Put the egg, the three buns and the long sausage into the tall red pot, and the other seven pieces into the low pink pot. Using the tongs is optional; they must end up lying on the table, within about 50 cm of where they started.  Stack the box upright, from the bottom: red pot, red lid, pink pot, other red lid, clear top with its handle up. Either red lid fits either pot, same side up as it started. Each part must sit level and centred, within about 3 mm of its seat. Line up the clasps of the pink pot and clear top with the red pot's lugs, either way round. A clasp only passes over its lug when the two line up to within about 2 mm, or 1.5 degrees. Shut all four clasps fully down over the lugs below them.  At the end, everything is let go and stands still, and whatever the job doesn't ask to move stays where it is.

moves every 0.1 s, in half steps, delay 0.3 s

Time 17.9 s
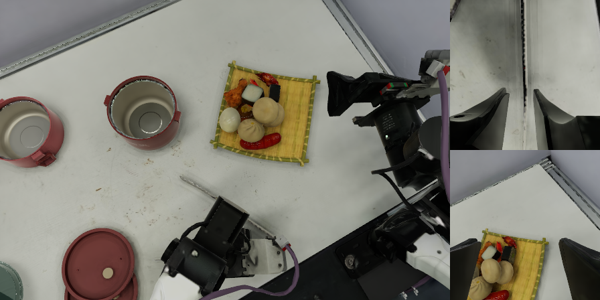C575 R557631320485514598596525511087 L501690247533594501507499400016

L497506496500500500495
L495482497
L492456498500498500495
L469432506500490500495
L447408514500484500495
L428402527504476497495
L417408535506474497495
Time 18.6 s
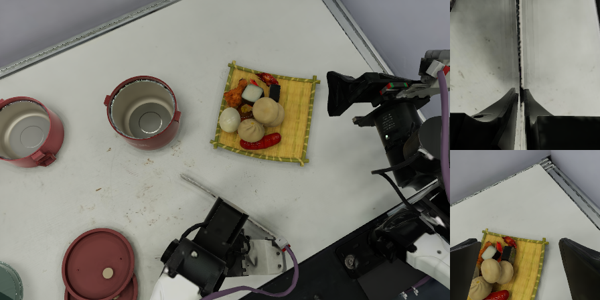C575 R557631320485514598596525511087 L501690247532595500507498400006

L416424529504474497495
L442446514501484498495
L441456516501484498495
L437460520504482497495
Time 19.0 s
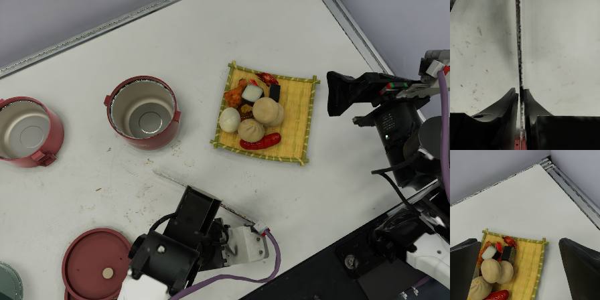C575 R557631320485514598596525511087 L490680251532595505519499402006

L420460529505476496495
L437458527507480495495
L439460528507480495495
L442462528507482495495
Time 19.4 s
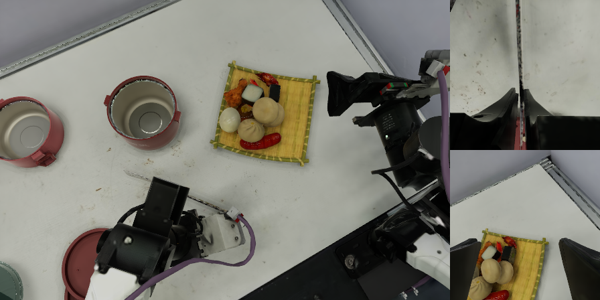C575 R557631320485514598596525511087 L479679253530595505529496404006

L427464533507478495495
L441466529507482495495
L439472528505482496495
L440478527502482496495
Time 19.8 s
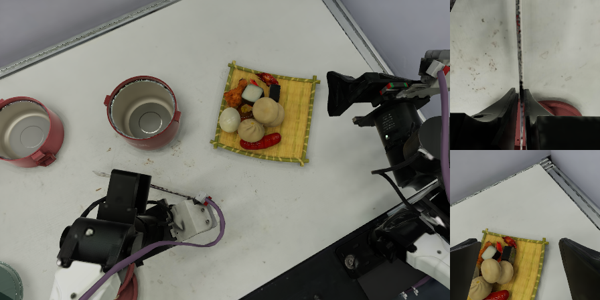C575 R557631320485514598596525511087 L468677256529595510540497408006

L428480532502478496495
L440482527502480496495
L438486526502480496495
L437490527502480496495
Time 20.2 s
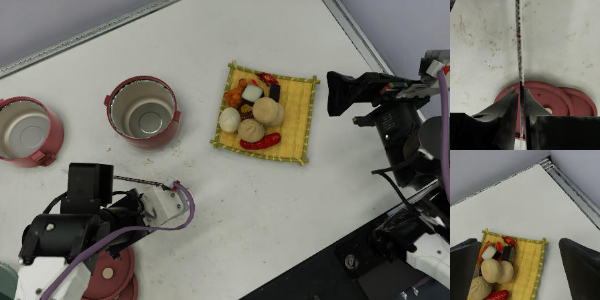C575 R557631320485514598596525511087 L457676260527595515550499413006

L425494534502476496495
L438492526502480496495
L442500528505482496495
L451504528506484497495
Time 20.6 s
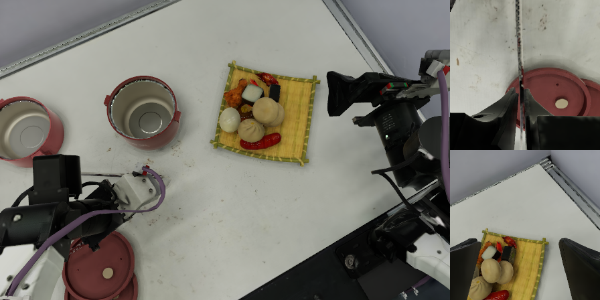C575 R557631320485514598596525511087 L447676264525595518560499420006

L447506535506484497495
L446506537508484498495
L456498535510486499495
L466494534510490499495
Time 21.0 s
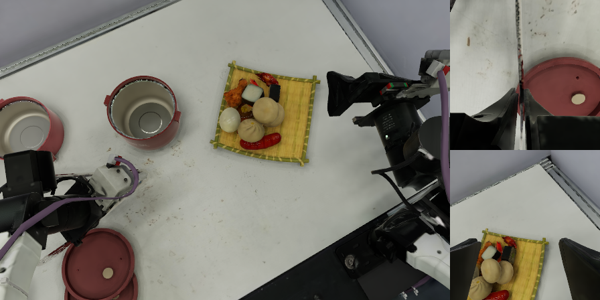C575 R557631320485514598596525511087 L437680265524595518568497427006

L474492531510492499495
L474492531510492499495
L474494527510492499495
L477492526508492498495
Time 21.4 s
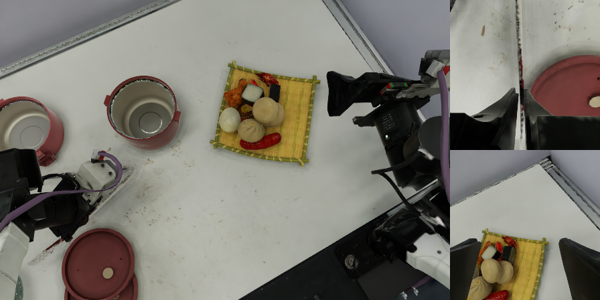C575 R557631320485514598596525511087 L431683267523595519572497431006

L477492526508492498495
L477492526508492498495
L481488526508492498495
L485484524510494499495
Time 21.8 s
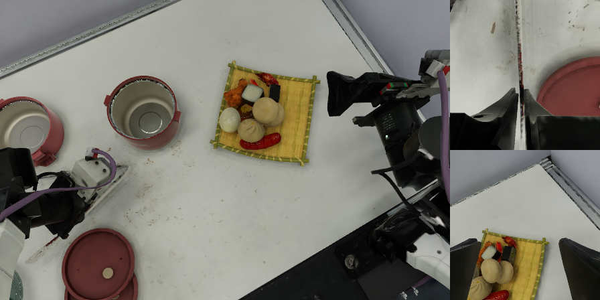C575 R557631320485514598596525511087 L428685268522595520574497433006

L489482524510494499495
L492480523508496498495
L492482519508496498495
L492482519507496499495
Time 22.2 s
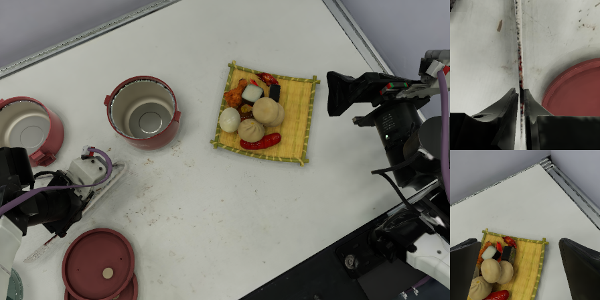C575 R557631320485514598596525511087 L427686269522595521575497434006

L495484513505496498495
L499488511
L502492505
L502498501
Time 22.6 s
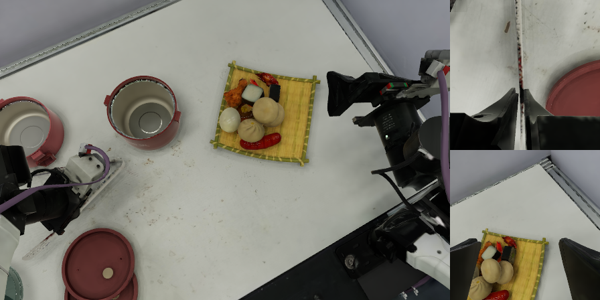C575 R557631320485514598596525511087 L426685270521595523575499434006

L502500496
L502500496
hold
L502502496
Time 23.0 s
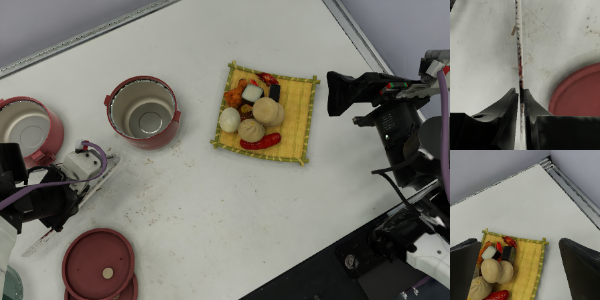C575 R557631320485514598596525511087 L425684272522594525576500435006

hold
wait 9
R472508496498488495460 L501514498
R446516491495478488460 L501526498
R420524488493466483464 L501538498
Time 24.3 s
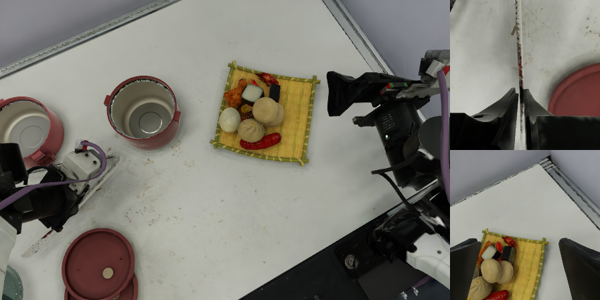C575 R557631320485514598596525511087 L426684272522594525576499435006

R405526487494460478491 L501548498
R428512490497468485494 L499542502
R426500489500466487500 L497528505
R422490489501464489500 L498516508
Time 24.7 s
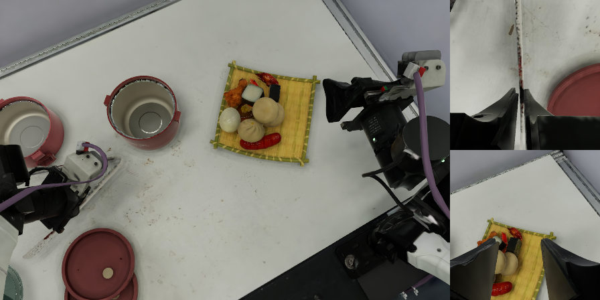C575 R550636319476519595596520520044 L426685271522594524576498435006

R430480491504468493500 L498510508
R421474491506466494500 L497510505502500501525
R413482492502464492500 L498510504502500501525
R425478491503468495500 L499510502502500501522
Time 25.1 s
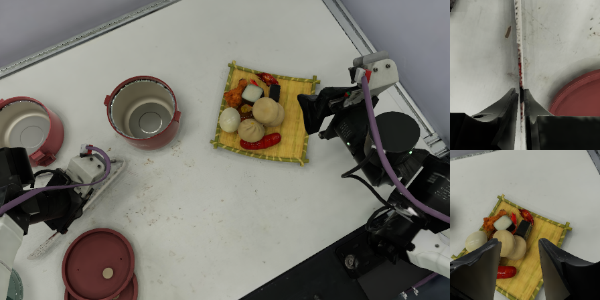C575 R540643317464529589593511535041 L426689271522595524576498435006

R418478492503466495500 L501484498
R414478490504462493500 L502454496
R425476491505468496500 L501448498
R417480489503464495500 L495422509503494499500
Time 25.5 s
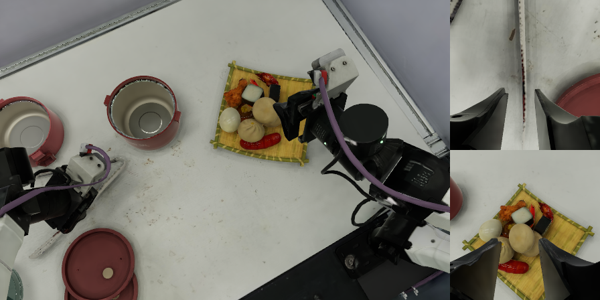C575 R530647315453536581587505548041 L426689271522594525576499435029

R414484487503462495500 L492402519504488500500
R421478491504466497500 L494408515504488500500
R415484488501464494500 L489420528509476500500
R412486486502462492500 L487438532510464499500
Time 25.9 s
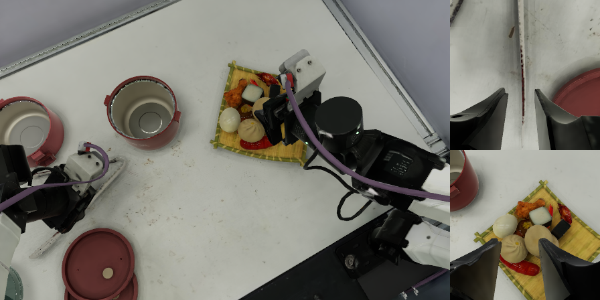C575 R520649314444542571579501561041 L425686272522594524577498436029

R422480489503466495500 L488448530508466498500
R419490486500464491500 L480450546513460500500
R419498481498462487500 L474456556515456501500
R429492484499466490500 L475468550512462502500
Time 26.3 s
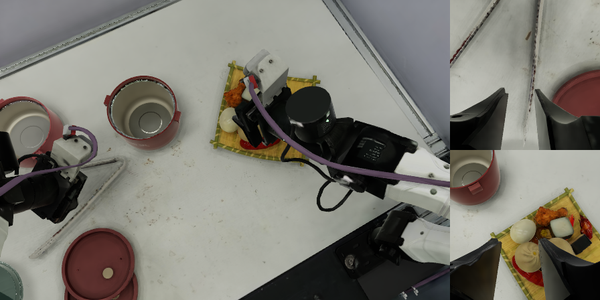C575 R509651312436547561568498573041 L424678276520593529583500444029

R422500480497464489500 L469474561513458505500
R423506479496460486500 L466482566515454506500
R433500482497466489500 L468482558515460506500
R425504479496462486500 L465480565517456507510
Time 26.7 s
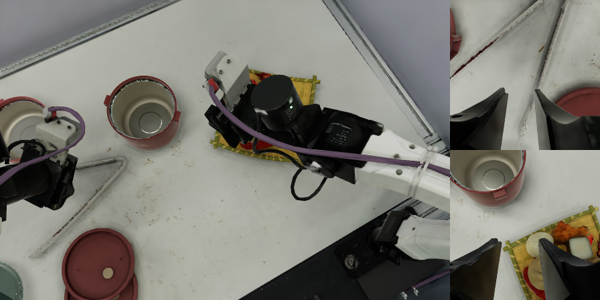C575 R498653311431553549556496583041 L423673282516591537591501459029

R423506474494460485500 L465478572519454506510
R433500477497466489500 L468476567519460508508
R428506474496462486500 L468478571519458508500
R429514471493460483500 L469476574519454508500
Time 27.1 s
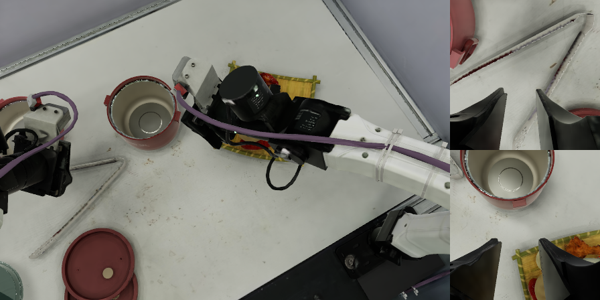C575 R488656310429560536542495590041 L419674288509590542597501477035

R437504477494466485500 L470472568519460508500
R432510474494462485500 L468474571520456509500
R435518469492460482500 L465474572521454507500
R442508473494466485500 L468472567520460509500
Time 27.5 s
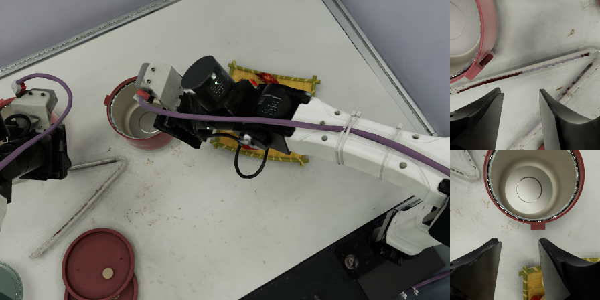C575 R477659308428566523527495596041 L416675295500588547600502495039

R443512471492464485500 L466470575523456508500
R455516466492466482500 L464470574523452508500
R462506473493472487500 L468468567520458509500
R482504474493480492500 L469468565520458509500
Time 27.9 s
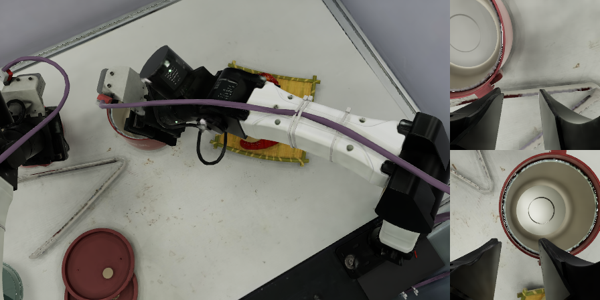C575 R466662307430571511512496599041 L414675302491586551599502513039

R505504473495486493500 L471468557519460508500
R506494481495490497500 L468466558519462508500
R499488486497494501500 L471468548516468509500
R496486486497494501500 L474470540513470509500
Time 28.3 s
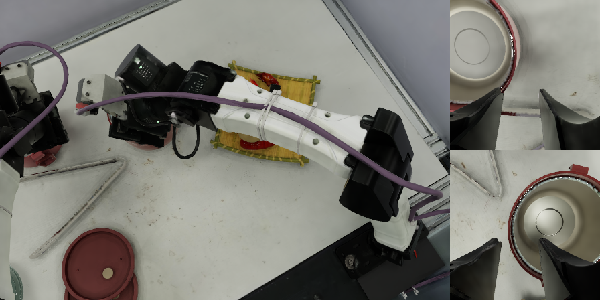C575 R460664305434575502501498600041 L411675309482583553595502530039

R494486490 L477472533511474508500
R495486493 L480472532511476508500
R496496495 L483474527510478507500
R500506496 L482476524509478509500
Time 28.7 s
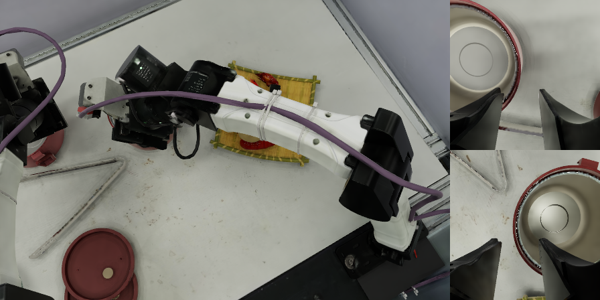C575 R461664304435576500499500600041 L408674315475580554591500542039

R500506500 L482476524507478508500
R499504502 L482476520507480508500
R499504502 L486476513505484507500
L488478505502488508500
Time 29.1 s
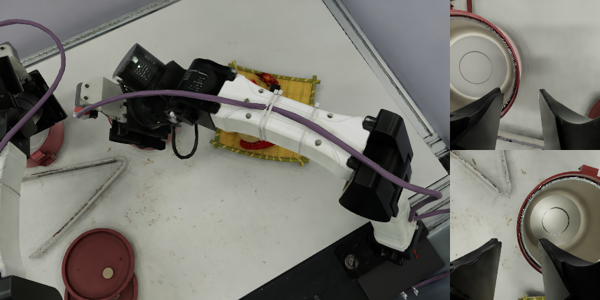C575 R461662303435576498497500600041 L407674319470579554587499549039

L488478505502492508500
L488476505504492509500
L490478506504494509500
L490480506503494506500
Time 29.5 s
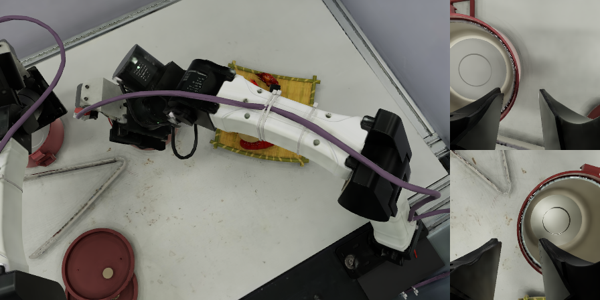C575 R461663303435576498497500600041 L407674320468578553585499553039

L493480505504496505500
L495486504
hold
hold
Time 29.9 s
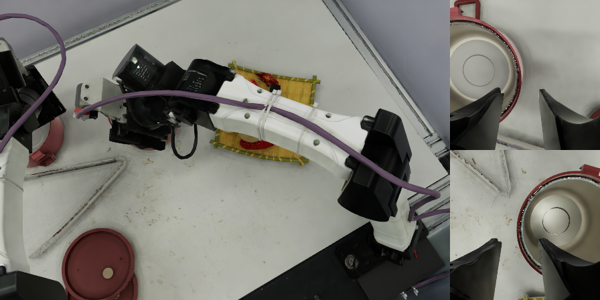C575 R460663303435576498497500600041 L406672321464577553584501555039

hold
hold
hold
hold
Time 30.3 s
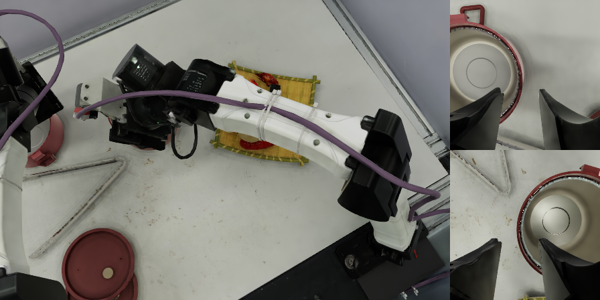C575 R460663303435576498497500600041 L405671321463576554583501556039

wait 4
L501496503
L501494503
L501496503
R488516500 L501496503
